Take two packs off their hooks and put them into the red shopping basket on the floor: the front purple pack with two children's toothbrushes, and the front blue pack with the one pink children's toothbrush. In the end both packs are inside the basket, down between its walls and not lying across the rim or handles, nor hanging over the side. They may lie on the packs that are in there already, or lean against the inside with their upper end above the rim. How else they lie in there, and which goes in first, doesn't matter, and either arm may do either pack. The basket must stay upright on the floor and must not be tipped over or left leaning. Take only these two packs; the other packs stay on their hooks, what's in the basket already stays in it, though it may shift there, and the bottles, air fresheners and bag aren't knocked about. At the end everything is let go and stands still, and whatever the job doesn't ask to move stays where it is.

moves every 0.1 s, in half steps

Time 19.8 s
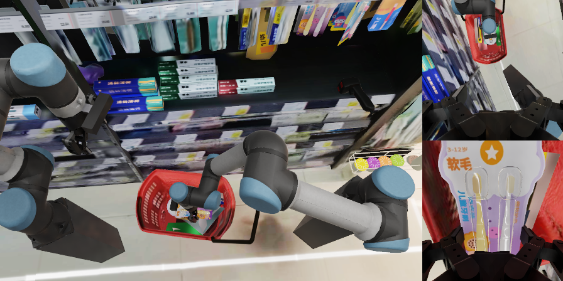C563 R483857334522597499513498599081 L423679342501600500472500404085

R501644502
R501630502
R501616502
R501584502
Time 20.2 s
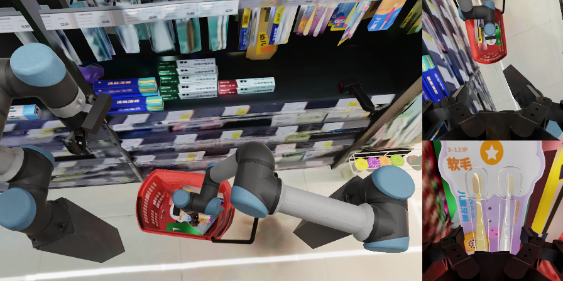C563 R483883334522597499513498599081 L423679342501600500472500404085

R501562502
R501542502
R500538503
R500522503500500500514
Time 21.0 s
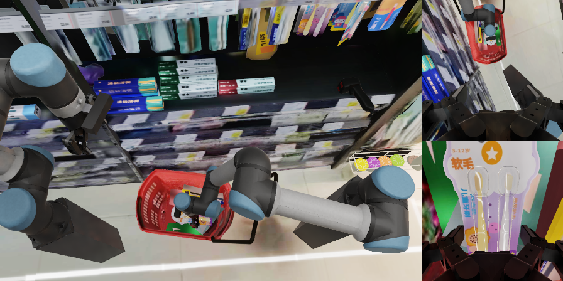C563 R483892334522598499513498599085 L423679342501600500472500404085

hold
R501482502
R500466500
R498428501
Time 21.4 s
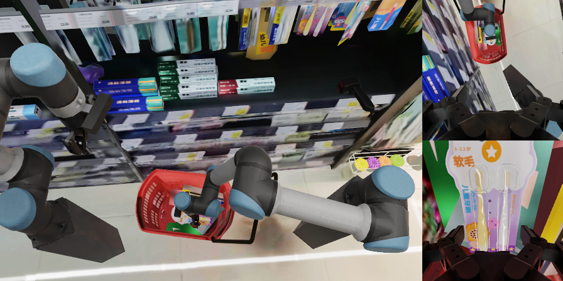C563 R484889334523597499513498599085 L423679342501600500472500404085

R497402502500500503500
R497366502501502504500
R496352501
R494340502502502503500
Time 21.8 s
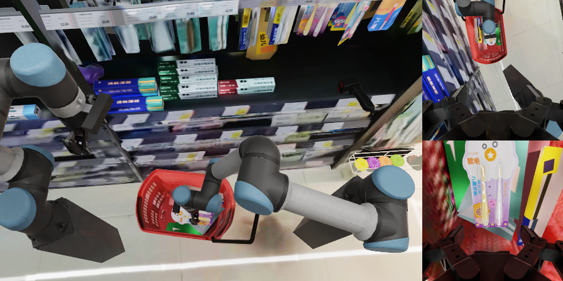C563 R484870334521598499514498599085 L423679342501600500472500404085

R494340502502500503500
R496340501504502505500
R497340500
R498340501502502503500
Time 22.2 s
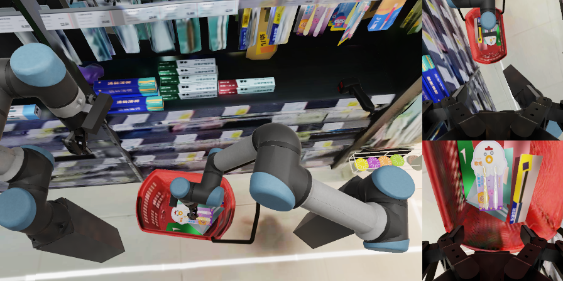C563 R484838334519598500515497599085 L423679342501600500472500404085

R498340501502500503500
R504342505504502505500
R509342509505502506500
R521344515504504509500
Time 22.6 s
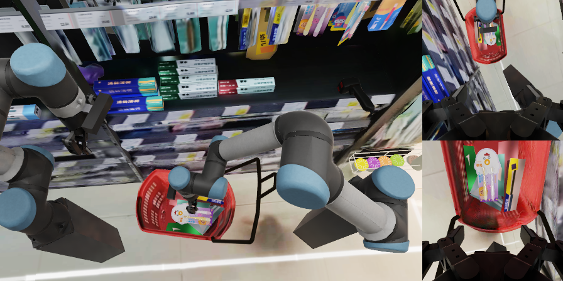C563 R485810335516599502516495599085 L423679342501600500472500404085

R526344518505504511500
R536350526508506514500
R541352532511508515500
R554358540510508517500
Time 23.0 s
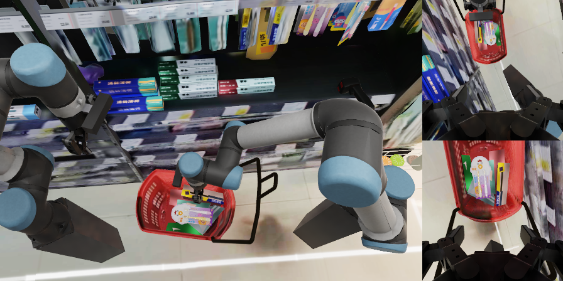C563 R491784340508599507520492598085 L423679342501600500472500404085

R559360544511508519500
R571370550512510521500
R576374554514510522500
R586384561516512525500
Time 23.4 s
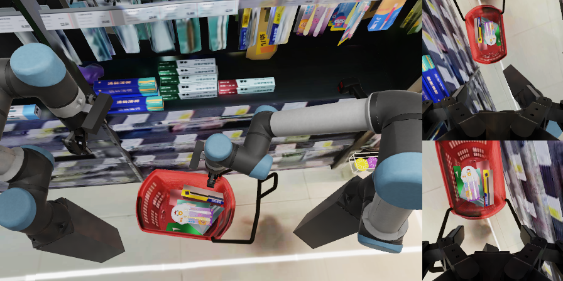C563 R504761349496599514527488595085 L423679342501600500472500404085

R589390564516512528500
R598400570516514528500
R602406572516512528500
R607414573518512529500
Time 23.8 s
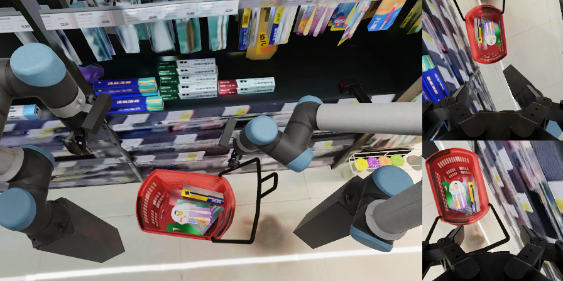C563 R522743361480595525537484591085 L423679342501600500472500404085

R608420575519514530500
R611424578519514530500
R611426578518514532500
R611426578518514532500
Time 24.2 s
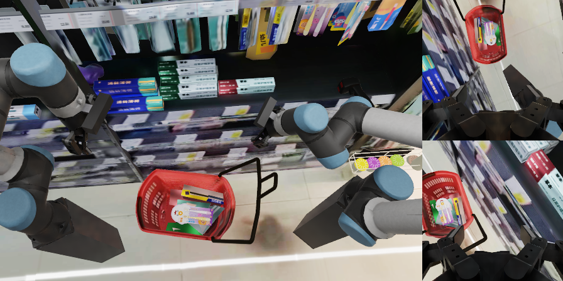C563 R542730376465586538548482586085 L423679342501600500472500404085

R612426577518514532500
R612426577519514530500
R612426577519514530500
R607428573518514529500
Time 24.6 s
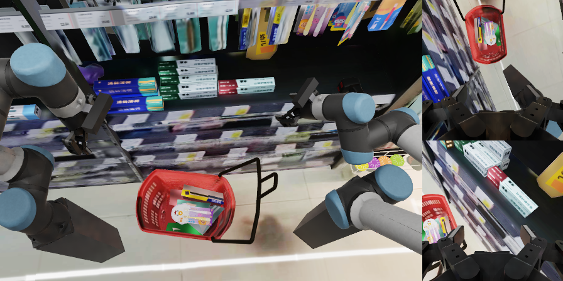C563 R562716390454573551559483579085 L423679342501600500472500404085

R603432571517512527500
R598436567516512525500
R597438566516512525500
R597436566517512527500
